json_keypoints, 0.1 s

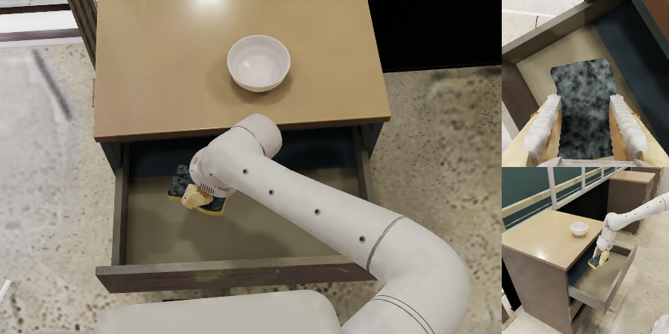R 564 51 -58, 21 36 -91, 85 -52 0, 58. Camera 58 -15 1055, 44 -4 -90, -8 -100 0
{"arm": {"points": [538.9, 8.3, 51.3, 531.0, 71.3, -57.7, 597.5, 31.0, -58.1]}}

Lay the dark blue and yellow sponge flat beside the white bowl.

{"arm": {"points": [545.0, 16.3, 109.6, 545.0, 75.9, 0.9, 598.3, 43.5, 1.0]}}
